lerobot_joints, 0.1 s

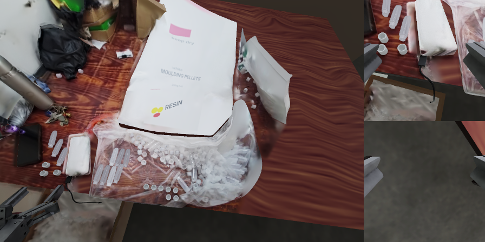R joints 135 -26 -88 -123 83 131 13, 312 -481 148, 29 -4 -96, 60 -77 21, 83. L joints 20 70 -3 -90 -24 81 -94, 597 213 121, 73 -1 -68, -1 -100 0, 82. Camera 527 -132 651, 46 -12 -88, -8 -99 9
{"right_j1.pos": 135.0, "right_j2.pos": -26.2, "right_j3.pos": -88.1, "right_j4.pos": -122.9, "right_j5.pos": 83.0, "right_j6.pos": 130.6, "right_j7.pos": 13.1, "right_grip.pos": 100, "left_j1.pos": 19.8, "left_j2.pos": 70.1, "left_j3.pos": -2.7, "left_j4.pos": -90.1, "left_j5.pos": -24.3, "left_j6.pos": 81.2, "left_j7.pos": -93.6, "left_grip.pos": 99}

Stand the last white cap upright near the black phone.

{"done": true}
